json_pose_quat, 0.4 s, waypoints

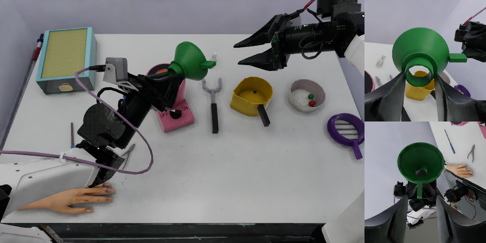R 394 -124 299, 32 84 -44, -39 -31 -87, 35. L 356 35 265, 82 -50 26, -56 -65 52, 36. Camera -35 16 727, 51 -1 -86, -1 -100 1
{"right": {"position": [0.394, -0.124, 0.299], "rotation": [0.528, -0.808, 0.261, -0.028], "gripper": 0.035}, "left": {"position": [0.356, 0.035, 0.265], "rotation": [0.420, 0.606, 0.005, 0.675], "gripper": 0.036}}

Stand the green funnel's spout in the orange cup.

{"right": {"position": [0.395, -0.114, 0.301], "rotation": [0.526, -0.806, 0.272, 0.002], "gripper": 0.036}, "left": {"position": [0.355, 0.034, 0.264], "rotation": [0.422, 0.608, 0.000, 0.673], "gripper": 0.000}}
